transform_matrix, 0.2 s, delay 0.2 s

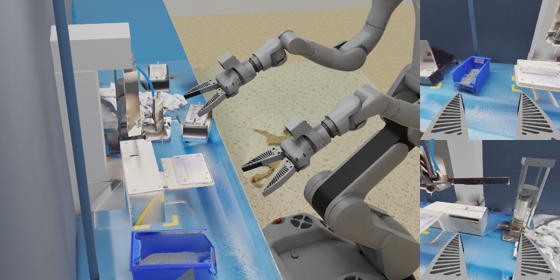R 518 -231 192, 90 0 -44, 1 -100 3, 119. L 511 243 186, 89 2 -46, 1 -100 -1, 119. Base. Camera 1135 1463 1143, -32 -79 -52, -93 37 0
right matrix: 0.442 0.011 0.897 0.518 0.032 -0.999 -0.004 -0.231 0.896 0.030 -0.442 0.192; gripper: 0.119
left matrix: 0.455 0.011 0.890 0.511 -0.007 -1.000 0.016 0.243 0.890 -0.014 -0.455 0.186; gripper: 0.119
base: 0.000 0.000 0.000

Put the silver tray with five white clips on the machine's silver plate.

right matrix: 0.441 0.011 0.897 0.518 0.032 -0.999 -0.004 -0.231 0.897 0.030 -0.441 0.193
left matrix: 0.455 0.011 0.890 0.511 -0.007 -1.000 0.016 0.243 0.891 -0.014 -0.455 0.186
base: 0.020 -0.003 0.030
